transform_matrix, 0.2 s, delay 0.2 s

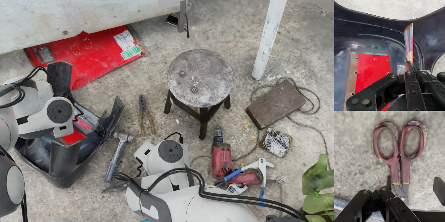R 310 83 86, -6 18 -98, -96 -28 1, 61. L 486 499 136, 33 43 -84, 93 -32 20, 3. Camera 82 -26 1226, 41 9 -91, 22 -97 0
right matrix: 0.269 -0.961 -0.060 0.310 -0.944 -0.276 0.180 0.083 -0.190 0.008 -0.982 0.086; gripper: 0.061
left matrix: 0.177 0.927 0.331 0.486 0.844 -0.316 0.433 0.499 0.506 0.203 -0.838 0.136; gripper: 0.003

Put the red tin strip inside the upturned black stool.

right matrix: 0.347 -0.935 -0.069 0.312 -0.915 -0.353 0.193 0.106 -0.205 -0.004 -0.979 0.075
left matrix: 0.181 0.924 0.335 0.487 0.848 -0.320 0.424 0.496 0.499 0.207 -0.841 0.135; gripper: 0.000
